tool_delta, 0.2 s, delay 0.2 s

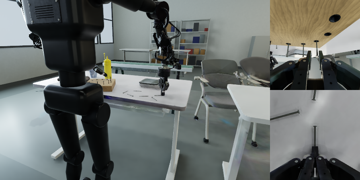R 176 326 922, 0 100 0, -17 0 99, 2. L -228 256 1159, 76 61 21, -27 0 96, 19. Camera 339, 0 31 95, 100 0 0

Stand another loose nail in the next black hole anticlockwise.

R504503486500501501498 L475488477502499491501
